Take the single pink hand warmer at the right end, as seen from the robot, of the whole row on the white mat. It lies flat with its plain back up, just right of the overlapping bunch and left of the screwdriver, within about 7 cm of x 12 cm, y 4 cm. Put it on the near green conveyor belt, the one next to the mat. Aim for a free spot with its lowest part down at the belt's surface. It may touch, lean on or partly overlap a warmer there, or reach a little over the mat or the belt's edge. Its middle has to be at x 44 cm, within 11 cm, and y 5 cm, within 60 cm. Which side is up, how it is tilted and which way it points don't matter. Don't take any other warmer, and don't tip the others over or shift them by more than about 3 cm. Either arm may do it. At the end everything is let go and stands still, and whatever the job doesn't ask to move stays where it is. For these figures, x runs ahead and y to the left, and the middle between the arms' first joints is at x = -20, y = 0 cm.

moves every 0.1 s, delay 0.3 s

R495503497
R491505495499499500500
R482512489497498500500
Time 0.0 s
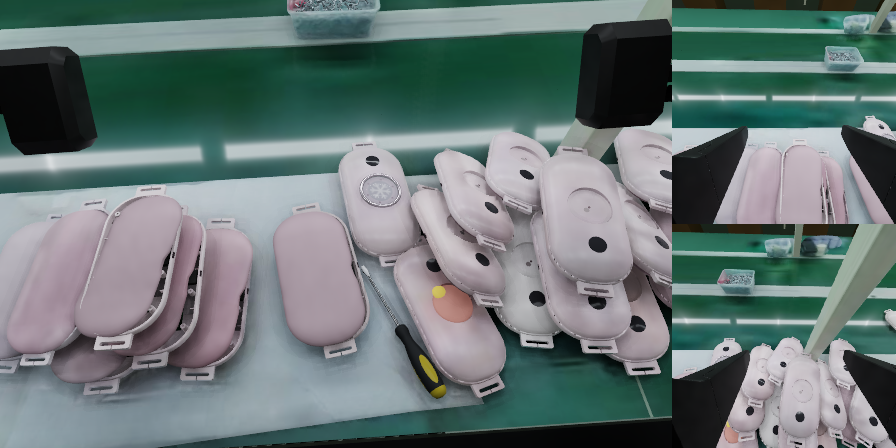C558 R562566322497563578600499505086 L436567316496563577600498507086

R475515484496498499500
R464523478494497499500
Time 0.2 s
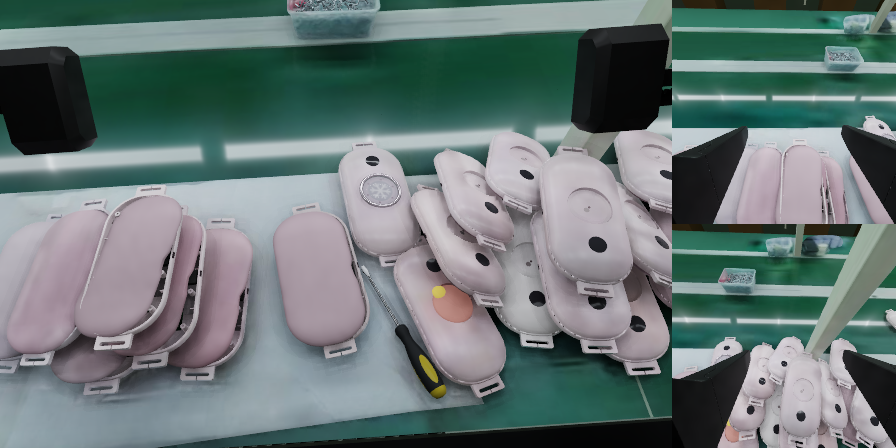C558 R560567321496563577600499506086 L436567316496563577600498507086

R459526475494497499500
R456528473494496499500
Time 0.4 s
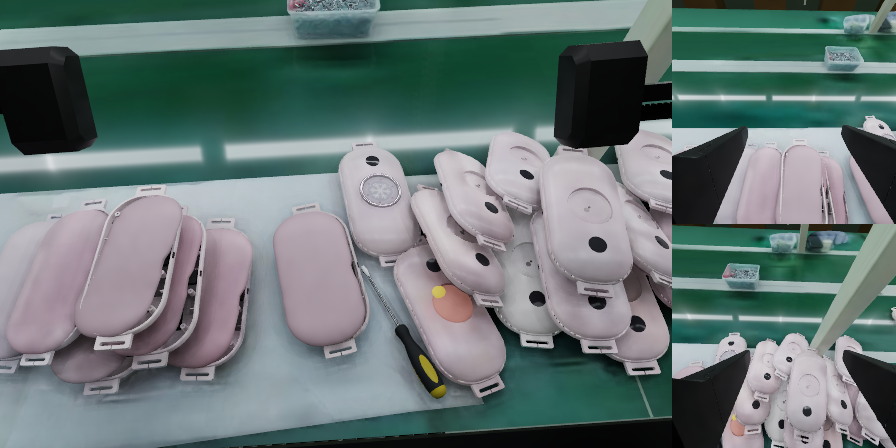C558 R555570318495565575600499508086 L436567316496563577600498507086

R457528473494496499500
R456529473493496499500
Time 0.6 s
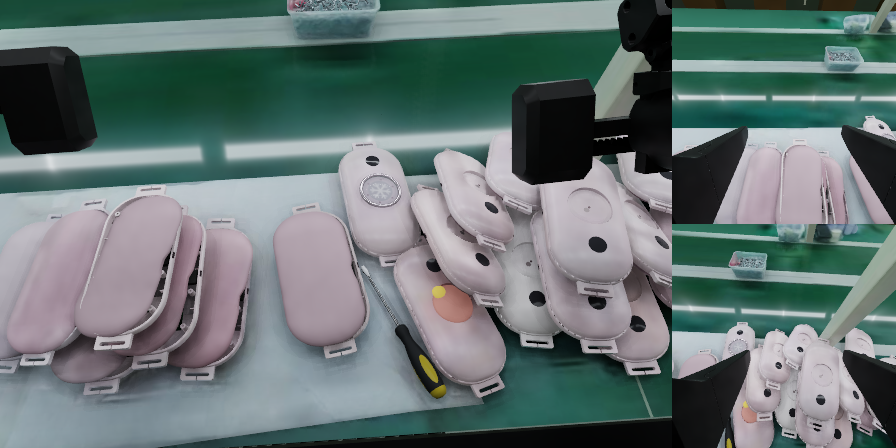C558 R547575313494569573599498510086 L436567316496563577600498507086

R457530473493497499500
R457531473493497500500
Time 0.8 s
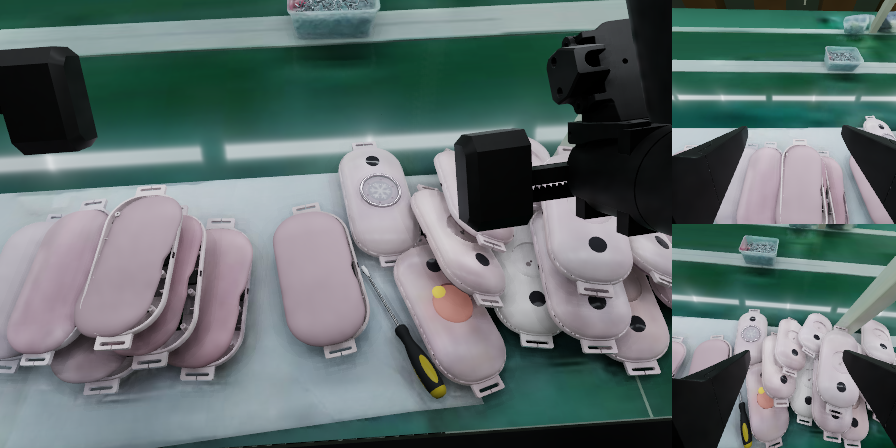C558 R538580307492571570599497514086 L436567316496563577600498507086

R457531473493496499500
R459534474493496499500
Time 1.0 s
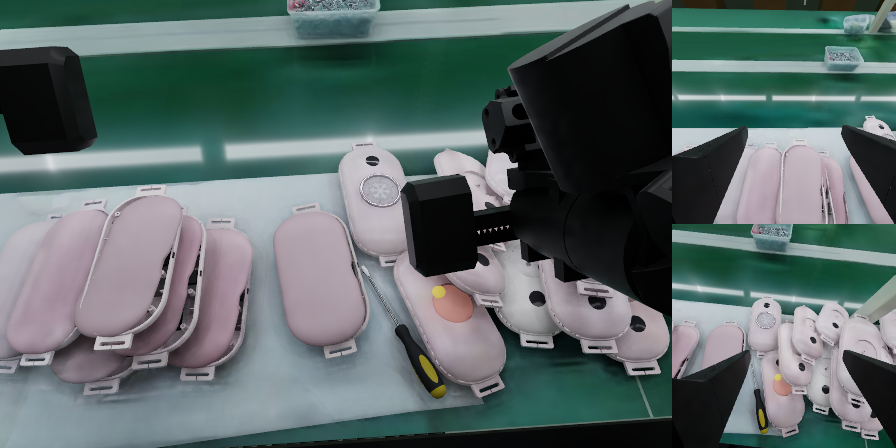C558 R529586302491575566599497516086 L436567316496563577600498507086

R460534476494497499500
R465534479494497499500
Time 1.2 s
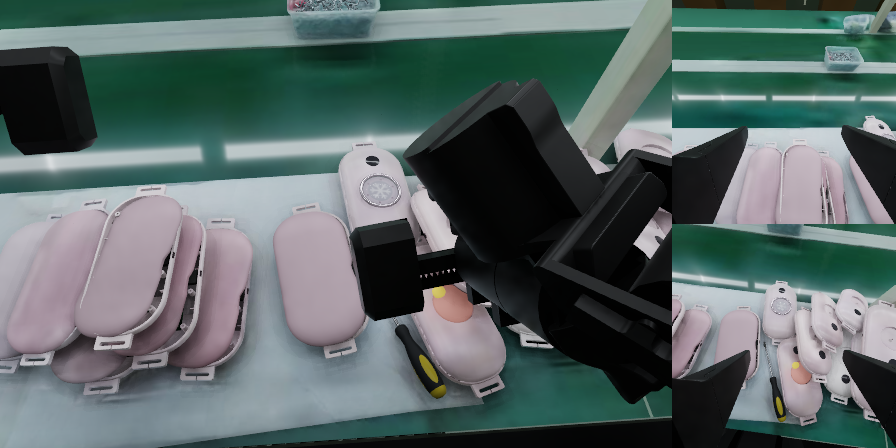C558 R520593296490578562598498519086 L436567316496563577600498507086

R470531482495497500500
R479528487497498500500
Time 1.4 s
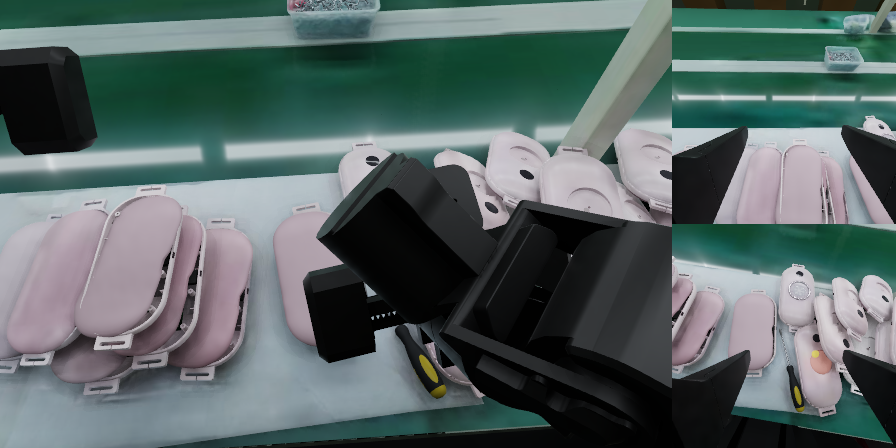C558 R512600291489581558598497522086 L437567316496563577600498507086

R485526490
R492518495
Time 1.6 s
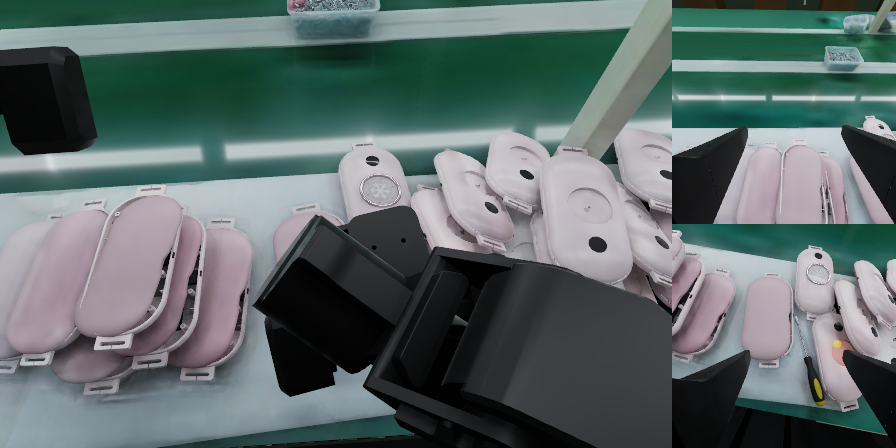C558 R506606287489583555597498524086 L437567316496563577600498507086

R497513498
R499506500
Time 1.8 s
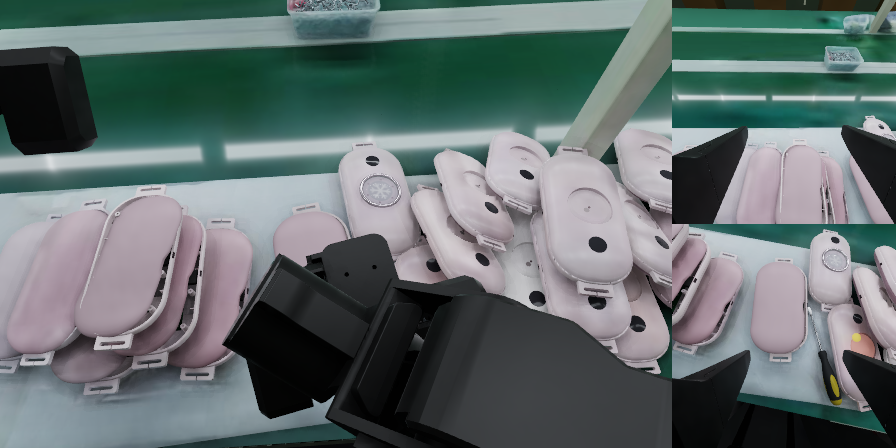C558 R503611285488583554597498525086 L437567316496563577600498507086

R500503500
hold
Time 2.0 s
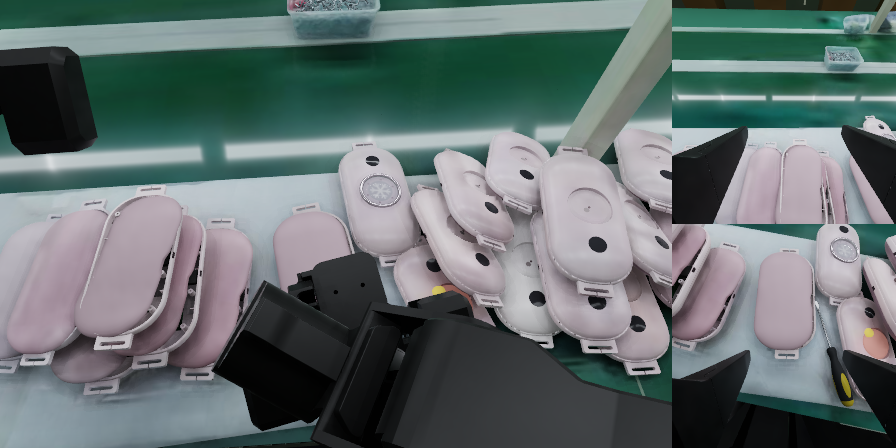C558 R502614285488583554597498524086 L437567316496563577600498507086

hold
hold
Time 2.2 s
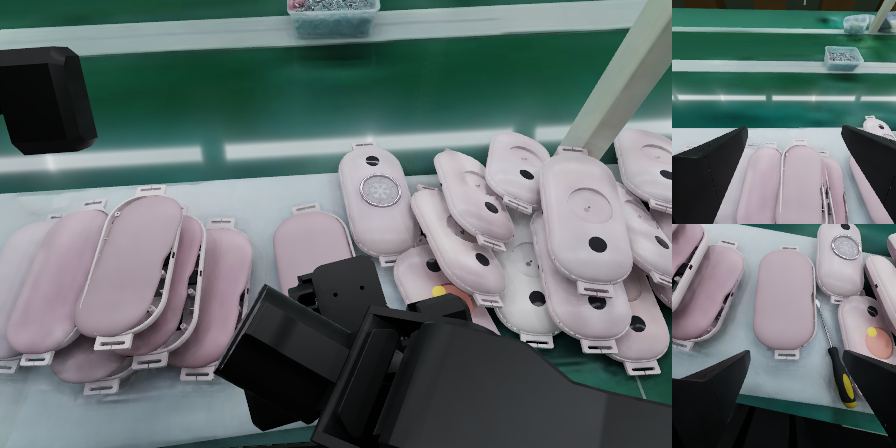C558 R502615285488583554597498524086 L437567316496563577600498507086

hold
R499505501
R498510501499500500500
R496520502498500499500
R494527502
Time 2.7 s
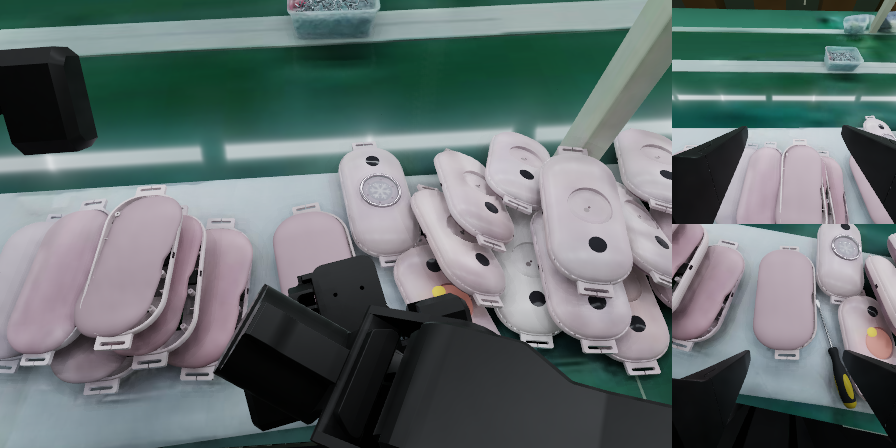C558 R502615285488583554597498524086 L437567316496563577600498507086

R494530503498500499500
R495528503497500500500
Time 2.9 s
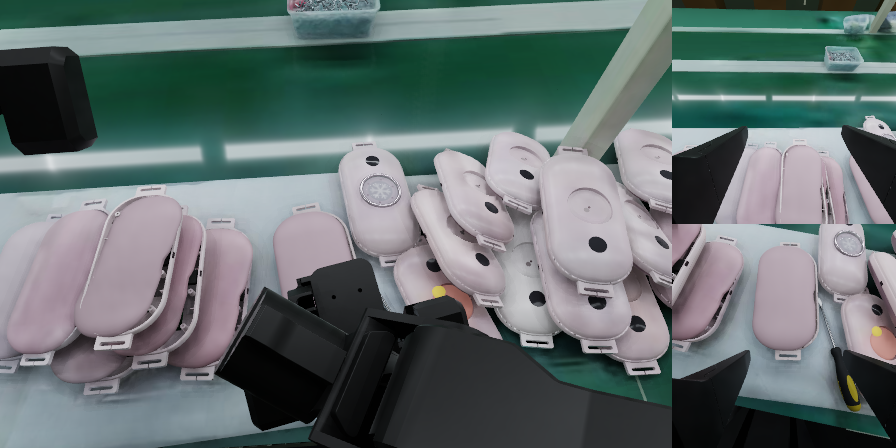C558 R502618285489584553597498524086 L437567316496563577600498507086

R496524506
R496520509
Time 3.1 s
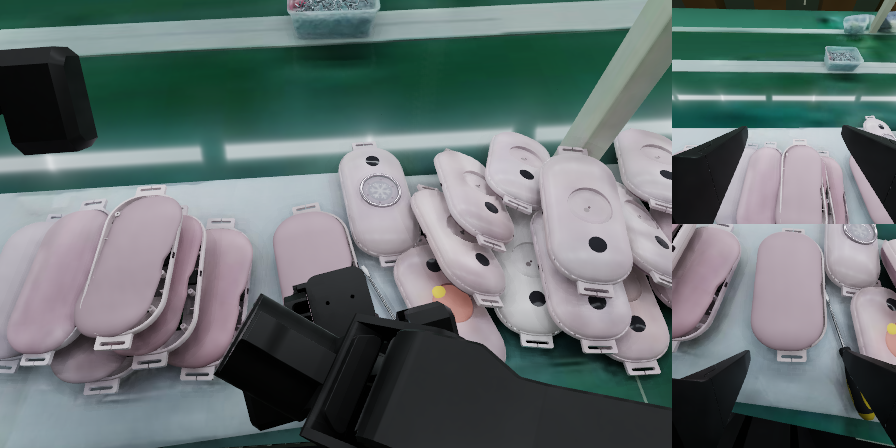C558 R500625286489585552597498524086 L437567316496563577600498507086

R496511513
R496506514
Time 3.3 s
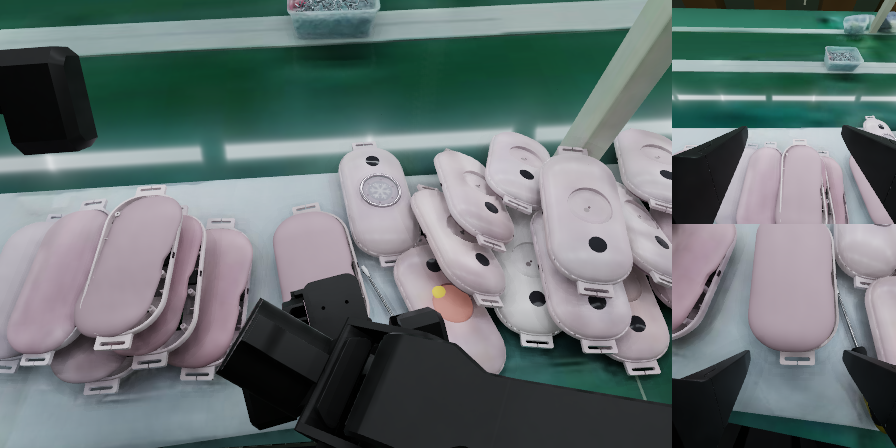C558 R500630287489586550597498524086 L437567316496563577600498507086

R496502512
R496500510
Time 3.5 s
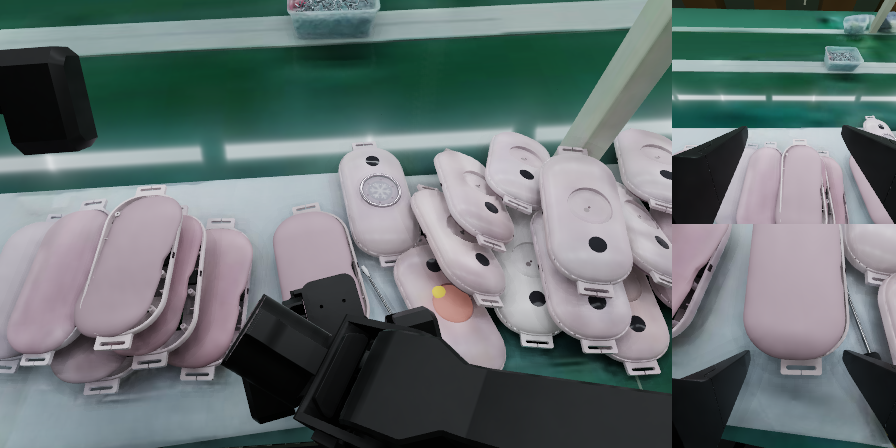C558 R499633289489586550597498524086 L437567316496563577600498507086

R498500507
R498500505
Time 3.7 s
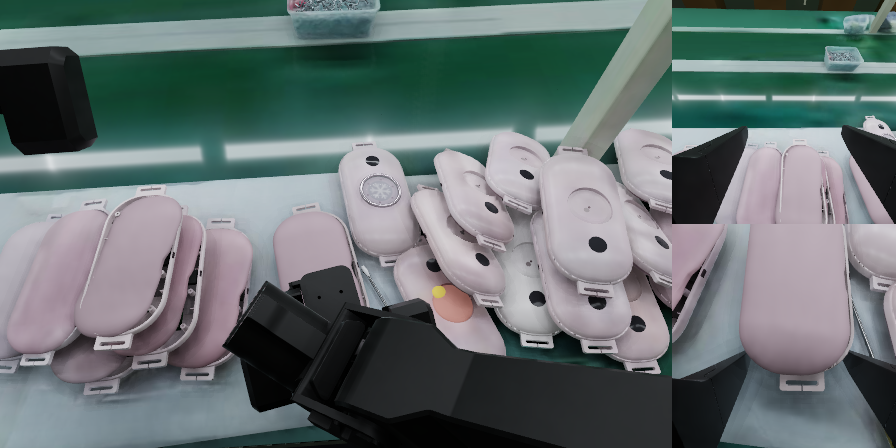C558 R499633292489586550597498524086 L437567316496563577600498507086

R500500502
hold
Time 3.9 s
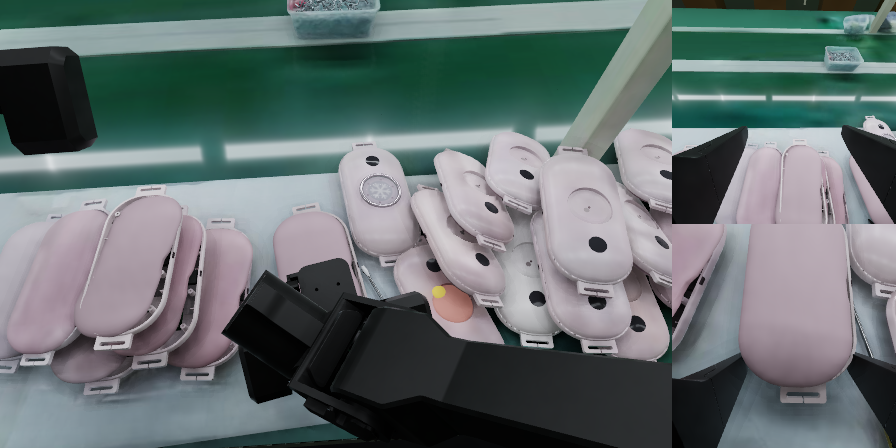C558 R498633293489586550597498524086 L437567316496563577600498507086

hold
hold
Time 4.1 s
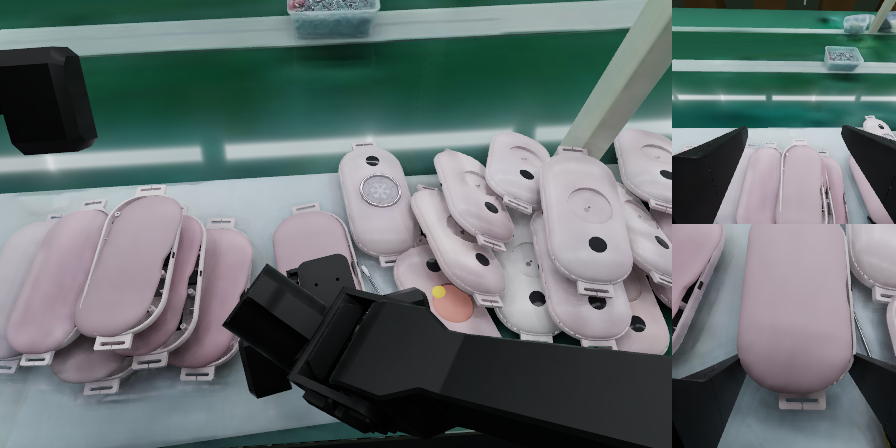C558 R498633294489586550597498524086 L437567316496563577600498507086

R499500500500500500460
R499499501500500500460
R499500500500500500460
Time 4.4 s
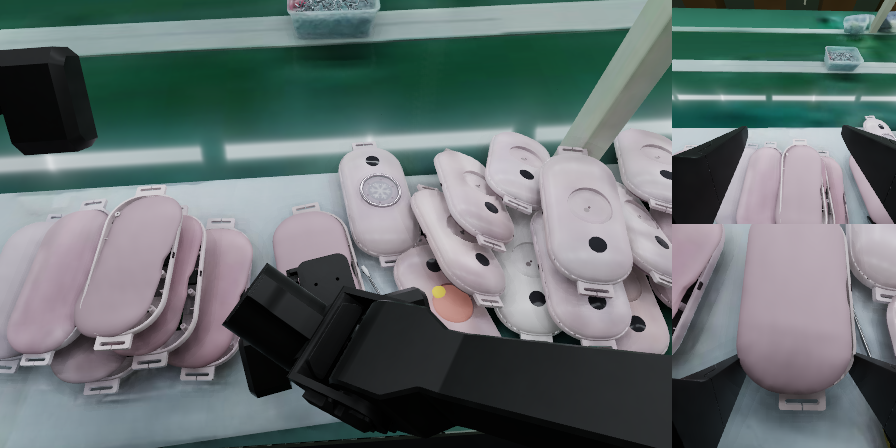C558 R498633294489586550597498524086 L437567316496563577600498507086

R500500500500500500460
R500500500500500500460
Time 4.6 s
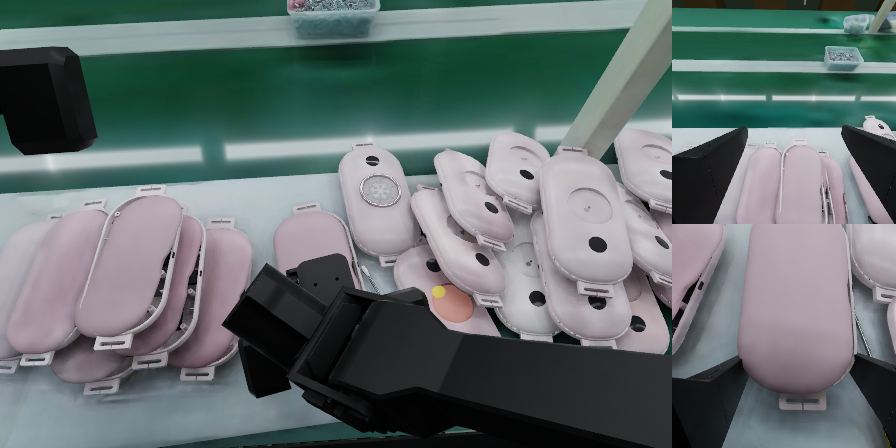C558 R498633294489586550597498524080 L437567316496563577600498507086

hold
hold
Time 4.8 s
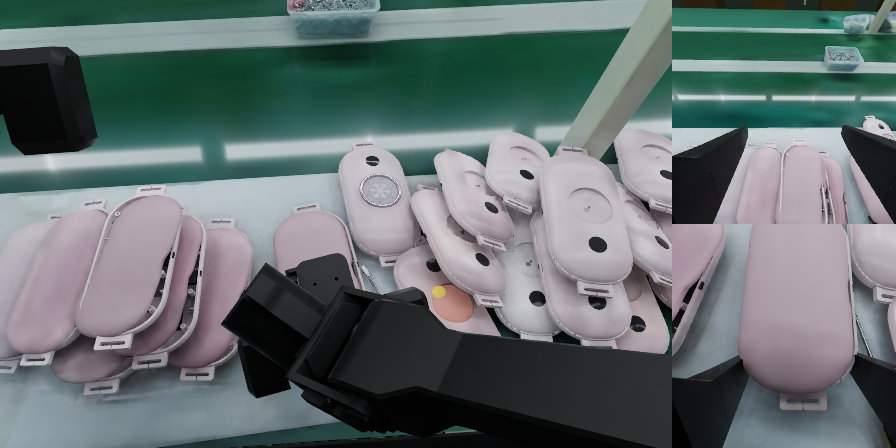C558 R498633294489586550597498524080 L437567316496563577600498507086

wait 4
R500495500
R500490500
R499478503
R498469505
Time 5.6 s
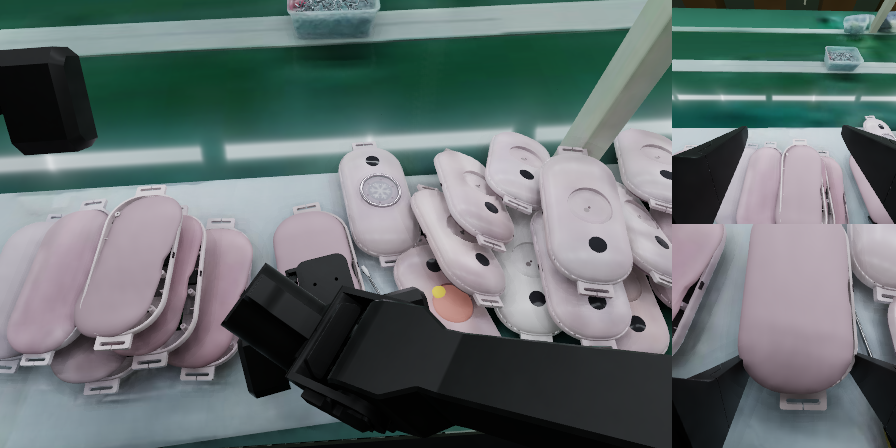C558 R498633294489586550597498524080 L437567316496563577600498507086

R495465519
R493466532
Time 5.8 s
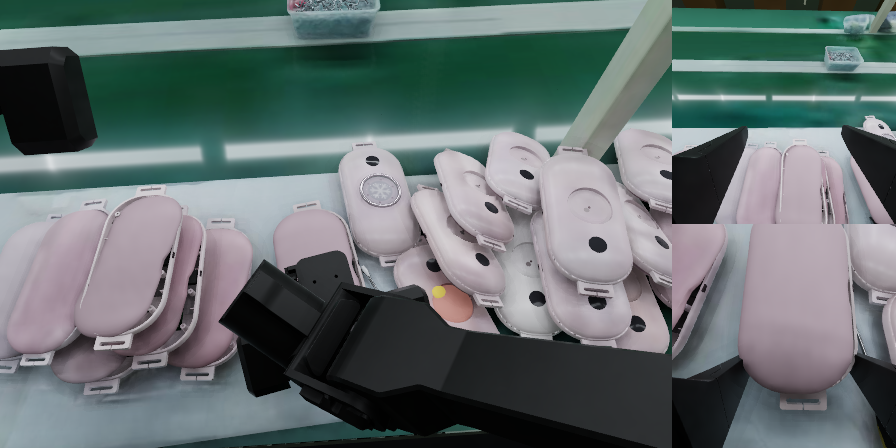C558 R498630294490586550597498524080 L437567316496563577600498507086

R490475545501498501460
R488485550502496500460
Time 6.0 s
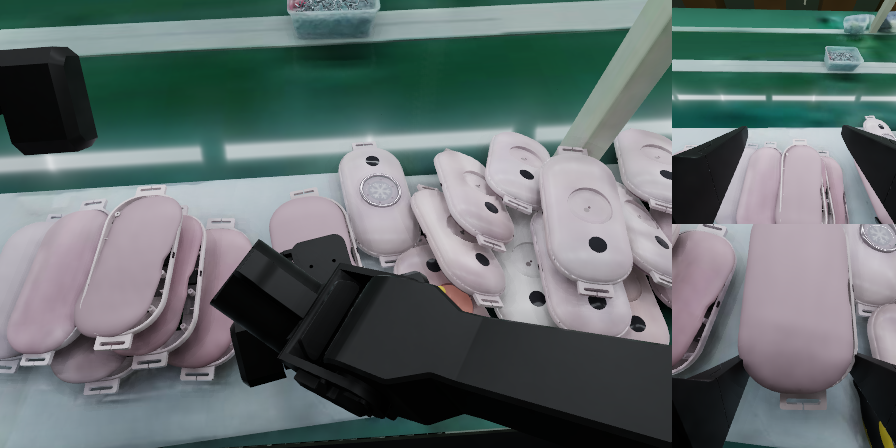C558 R497623296490586550597498524075 L437567316496563577600498507086

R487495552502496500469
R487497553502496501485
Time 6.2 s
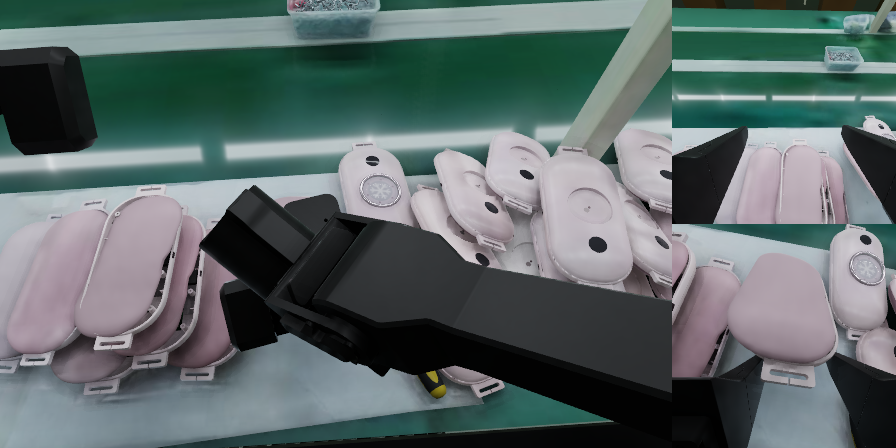C558 R495617305489586550597498525031 L437567316496563577600498507086

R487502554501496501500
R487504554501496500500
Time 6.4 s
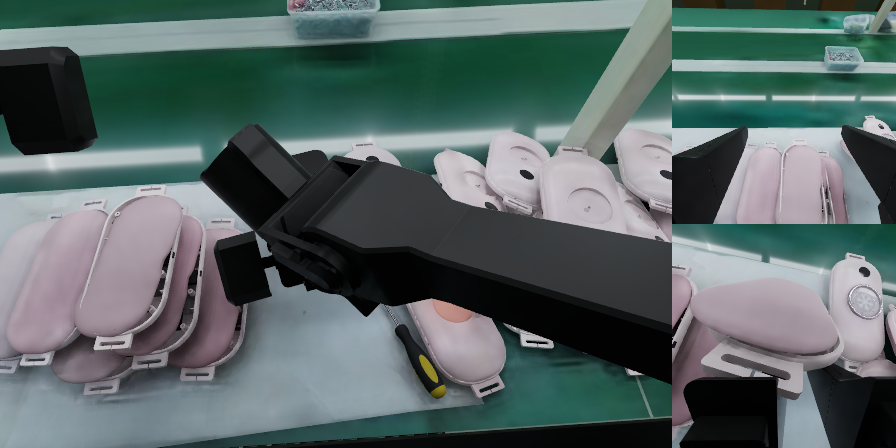C558 R492616316487585551596498528000 L437567316496563577600498507086

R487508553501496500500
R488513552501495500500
